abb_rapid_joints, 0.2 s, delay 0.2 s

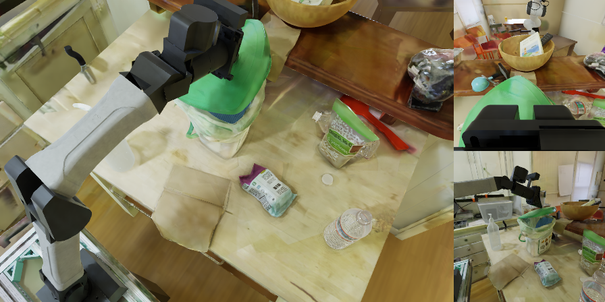R joints -1 115 123 -30 -5 -1, 576 3 306, 93 7 -37, 7 -100 -1, 0. Camera 187 -299 829, 35 29 -89, 65 -76 1
MoveAbsJ [-1.1,115.0,122.9,-29.8,-5.1,-1.3], vmax, fine, tool0;
g_MoveTo 0.0;

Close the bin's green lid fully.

MoveAbsJ [-3.7,116.9,118.0,-27.4,-7.8,-3.1], vmax, fine, tool0;
